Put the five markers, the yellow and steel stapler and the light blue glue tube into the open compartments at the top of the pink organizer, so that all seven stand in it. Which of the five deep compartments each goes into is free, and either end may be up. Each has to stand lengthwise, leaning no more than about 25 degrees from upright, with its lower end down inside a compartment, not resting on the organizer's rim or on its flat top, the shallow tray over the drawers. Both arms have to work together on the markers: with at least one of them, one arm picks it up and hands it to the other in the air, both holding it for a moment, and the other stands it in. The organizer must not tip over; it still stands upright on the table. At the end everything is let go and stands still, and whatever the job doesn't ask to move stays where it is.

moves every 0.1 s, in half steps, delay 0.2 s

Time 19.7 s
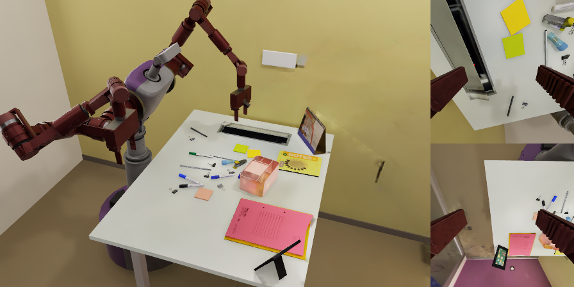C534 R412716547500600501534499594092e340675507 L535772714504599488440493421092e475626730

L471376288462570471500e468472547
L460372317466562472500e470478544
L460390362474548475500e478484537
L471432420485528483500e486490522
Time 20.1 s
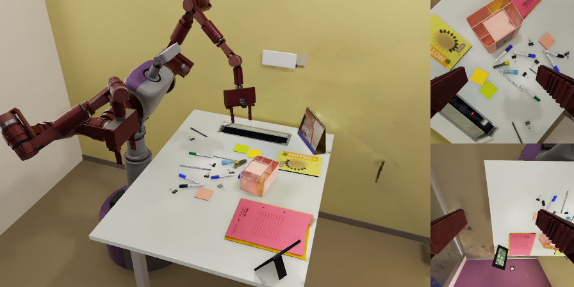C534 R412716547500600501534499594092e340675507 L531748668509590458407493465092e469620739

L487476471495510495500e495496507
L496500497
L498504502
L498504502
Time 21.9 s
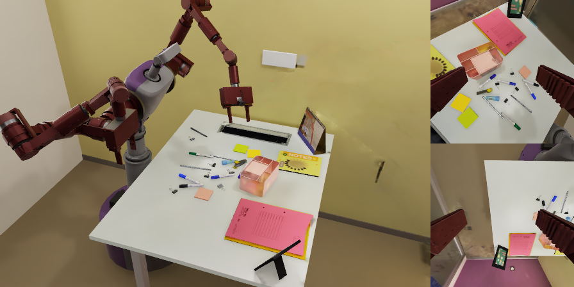C534 R412716547500600501534499594092e340675507 L528737645513579440415477452092e468620740

L517518468480440537500e515512474
L521522471479438539500e515514472
L524526476479434541500e515514470
L526532480479430543500e515516470
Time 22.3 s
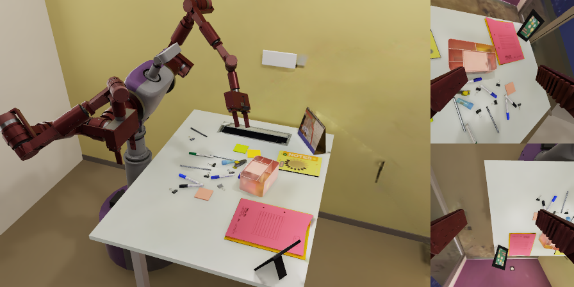C534 R412716547500600501534499594092e340675507 L532740638520573435451450429092e471622735

L527536486478426545500e516516468
L527540494478424545500e514518468
L526546502476422547500e514518468
L521552508476420547500e514520468
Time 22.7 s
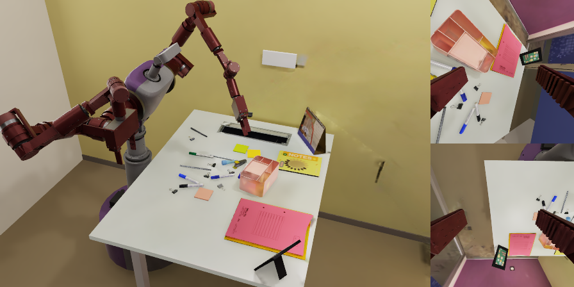C534 R412716547500600501534499594092e340675507 L538747634531571436512431429092e474625728

L518556515478418547500e514520468
L512560522478418547500e514522468
L505564529480416545500e513522470
L498568534480414545500e511522469
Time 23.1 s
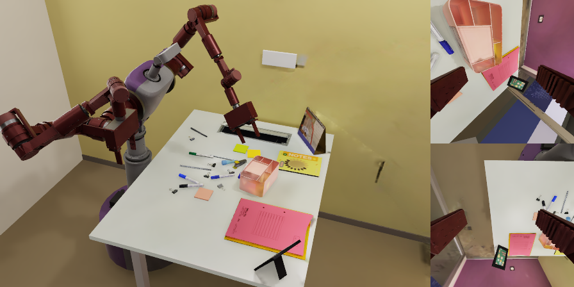C534 R412716547500600501534499594092e340675507 L542758637541573446570436468092e477629722

L489568539481416541500e508524467
L479568539483416540500e506522466
L473570542485420538500e509524471
L464568543486418536500e509524473
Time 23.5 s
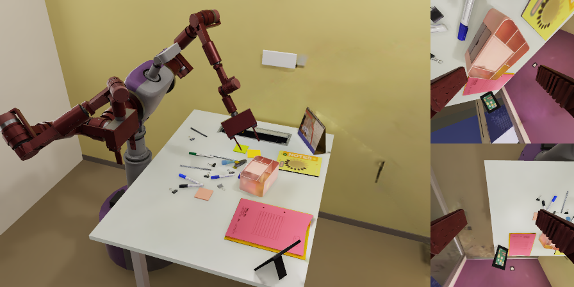C534 R412716547500600501534499594092e340675507 L542771644546581462588464531092e479634715

L458564544488422533500e507522473
L453560541491424531500e506522475
L447556536493426529500e506522477
L443554535493432527500e506520477
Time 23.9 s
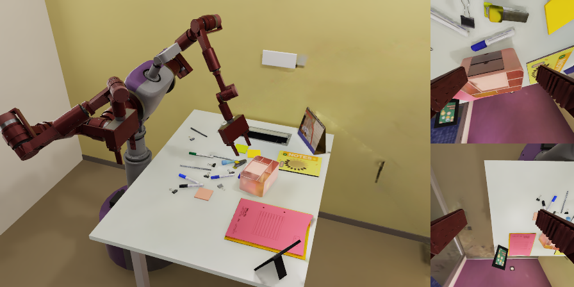C534 R412716547500600501534499594092e340675507 L534785653540589480560491580092e481638710

L444548531496436524500e503520480
L445540527498440522500e503518480
L445536523499446520500e503516484
L448530520499452516500e502514486
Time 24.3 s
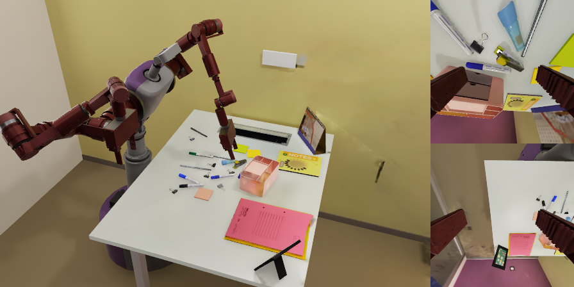C534 R412716547500600501534499594092e340675507 L522796661529596494514502599092e482643705

L453526516502458514500e502512488
L459520513502466512500e502510490
L468514509501472508500e499508492
L479510507501480506500e499506494
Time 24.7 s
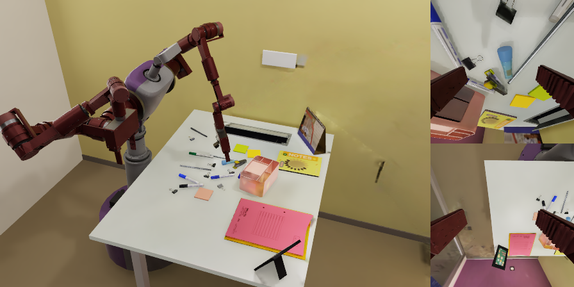C534 R412716547500600501534499594092e340675507 L512802664518598502479502598092e482645702

L487506504501490504500e501504496
L494502501e500502500
hold
hold
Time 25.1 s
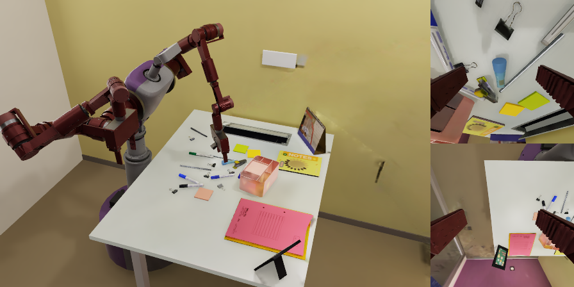C534 R412716547500600501534499594092e340675507 L508804666513599504467500594092e482646701

hold
hold
L500512498500500500460
L503522496500500500460
L502528498500502500471
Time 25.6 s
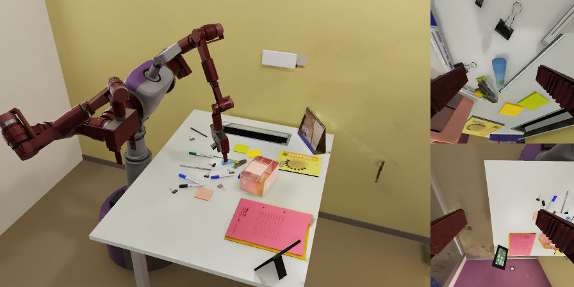C534 R412716547500600501534499594092e340675507 L508804665513599505467500594082e483647701

L500528498500502500486e525522496
L500528498500500500494e527524496
L500528498
L500526500
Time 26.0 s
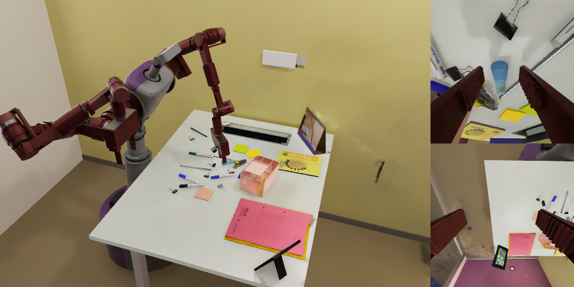C534 R412716547500600501534499594092e340675507 L509810665514599505467500594045e485651699

L500522500
L500520500
L500514500e522514504
L500510500e525512508
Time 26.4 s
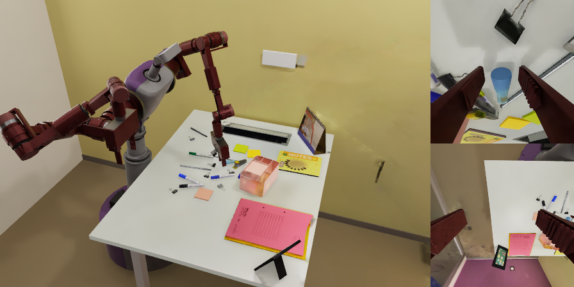C534 R412716547500600501534499594092e340675507 L509814665513599504467500595044e488655697

L500506500500502500460
L500502500500502500460
L500500498500502500474
L500500500500500500475
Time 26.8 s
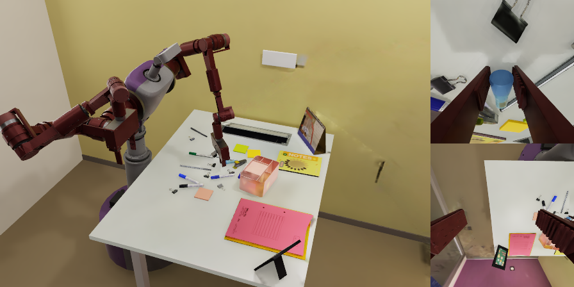C534 R412716547500600501534499594092e340675507 L509816665514599505468500595027e491657698

L500500500500500500474
L500488500
L500476500
L502472500
L502470500
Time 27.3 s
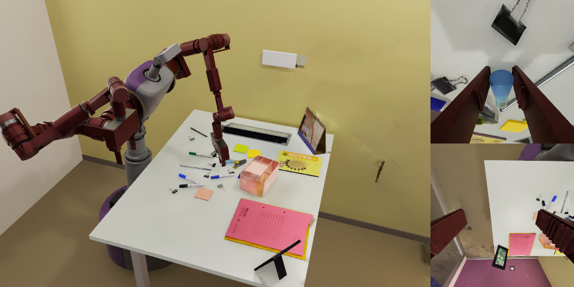C534 R412716547500600501534499594092e340675507 L509815665513599505468500595027e491656698

L500470500e512482524
L500480500e516488523
L502492500
hold
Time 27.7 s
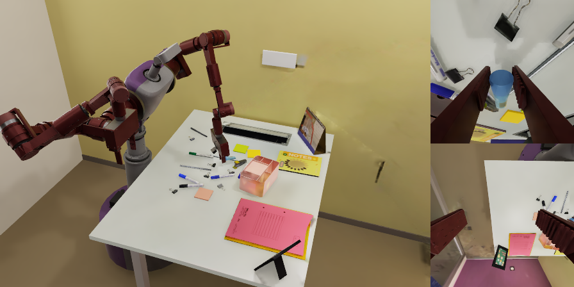C534 R412716547500600501534499594092e340675507 L509809665513599505468500595027e491652702

hold
hold
L500500500500498500490e502500500
L501498504500494502490e502498502
L504496513501492504490e501498504
